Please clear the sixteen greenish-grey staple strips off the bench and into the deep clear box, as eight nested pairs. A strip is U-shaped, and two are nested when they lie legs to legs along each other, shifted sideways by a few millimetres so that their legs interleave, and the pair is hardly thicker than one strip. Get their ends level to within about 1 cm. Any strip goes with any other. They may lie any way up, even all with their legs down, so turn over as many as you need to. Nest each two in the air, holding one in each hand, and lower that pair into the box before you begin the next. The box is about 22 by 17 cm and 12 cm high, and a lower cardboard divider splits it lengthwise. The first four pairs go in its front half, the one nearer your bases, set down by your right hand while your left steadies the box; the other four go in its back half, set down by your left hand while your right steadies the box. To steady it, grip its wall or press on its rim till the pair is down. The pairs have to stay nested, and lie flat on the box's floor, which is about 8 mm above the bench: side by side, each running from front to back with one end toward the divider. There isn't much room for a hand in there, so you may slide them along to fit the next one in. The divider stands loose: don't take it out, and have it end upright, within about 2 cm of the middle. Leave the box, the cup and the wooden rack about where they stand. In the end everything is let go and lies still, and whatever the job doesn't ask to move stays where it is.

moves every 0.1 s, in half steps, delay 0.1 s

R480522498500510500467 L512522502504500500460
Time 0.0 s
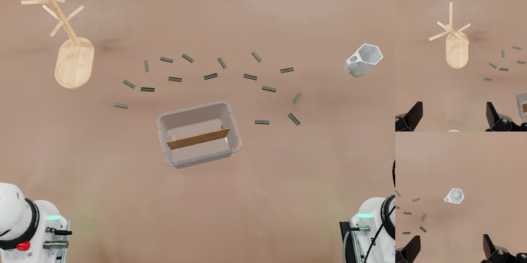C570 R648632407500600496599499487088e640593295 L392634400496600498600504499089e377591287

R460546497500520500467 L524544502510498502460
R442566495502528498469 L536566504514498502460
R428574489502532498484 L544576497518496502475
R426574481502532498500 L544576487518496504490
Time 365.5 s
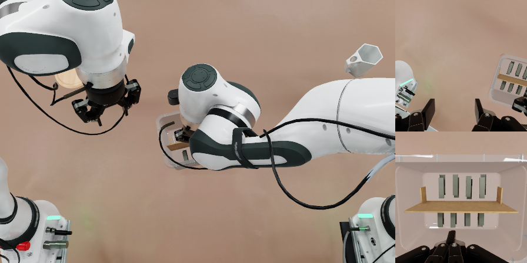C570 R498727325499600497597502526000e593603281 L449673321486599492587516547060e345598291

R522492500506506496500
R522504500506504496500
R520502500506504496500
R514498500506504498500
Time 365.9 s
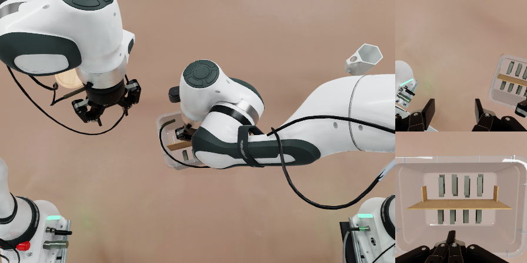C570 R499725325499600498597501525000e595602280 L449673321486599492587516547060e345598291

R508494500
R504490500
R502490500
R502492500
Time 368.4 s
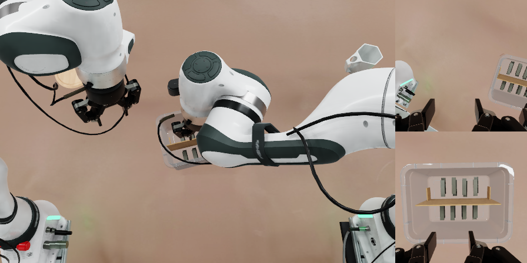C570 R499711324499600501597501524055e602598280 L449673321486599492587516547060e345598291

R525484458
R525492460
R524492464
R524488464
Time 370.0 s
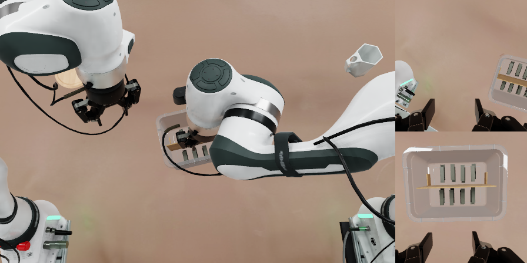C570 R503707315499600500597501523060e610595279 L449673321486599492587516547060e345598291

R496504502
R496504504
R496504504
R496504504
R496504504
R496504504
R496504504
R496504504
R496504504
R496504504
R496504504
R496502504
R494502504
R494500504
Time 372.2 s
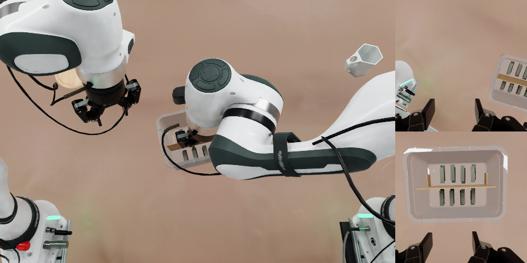C570 R503707315499600500597501523060e609595279 L449673321486599492587516547060e345598291

hold
hold
hold
hold
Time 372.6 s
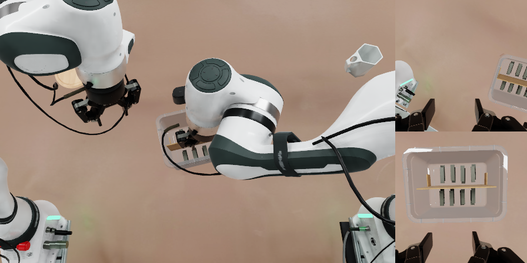C570 R503707315499600500597501523060e609595279 L449673321486599492587516547060e345598291

hold
hold
hold
hold
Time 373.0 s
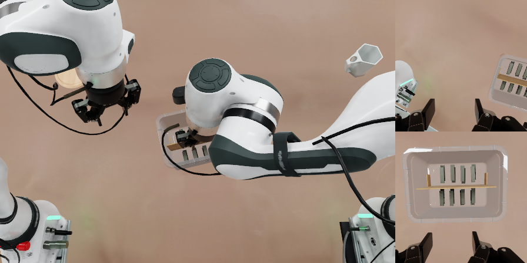C570 R503707315499600500597501523060e609595279 L449673321486599492587516547060e345598291

done
